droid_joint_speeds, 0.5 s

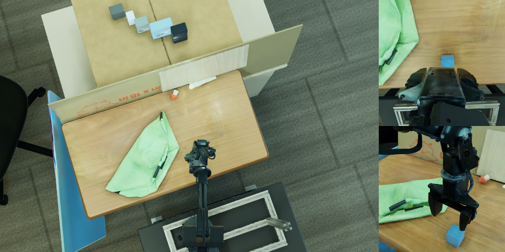R joints -19 -7 36 2 60 -18, 224 -78 73, -2 2 -100, -5 -100 -2, 52. Camera 122 -1 1493, 14 -5 -99, -31 -95 1

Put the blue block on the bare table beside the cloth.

[-0.06, 0.04, 0.01, -0.01, -0.07, -0.10, 0.00]
